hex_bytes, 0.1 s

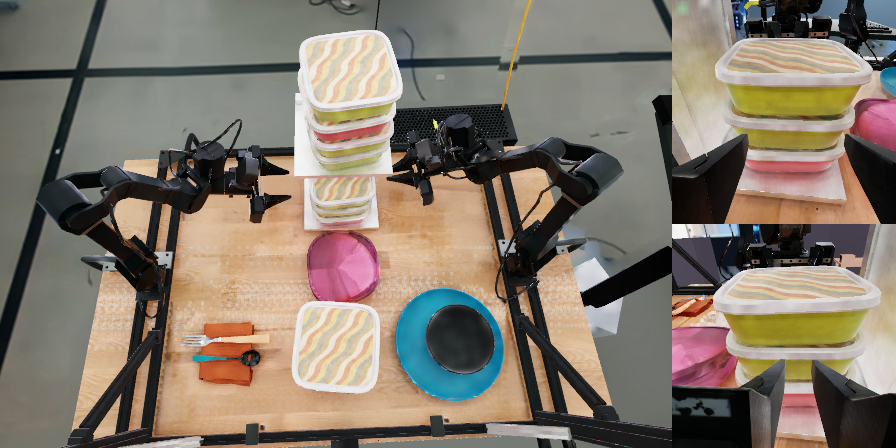R 138 833 481, -96 26 -11, -11 5 99, 17. L -122 827 448, 96 27 12, 13 -2 -99, 65. Camera 968, 0 92 38, 100 0 0

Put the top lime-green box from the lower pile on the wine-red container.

800800800800800800CAA8047F97FB80A8007FB2DC
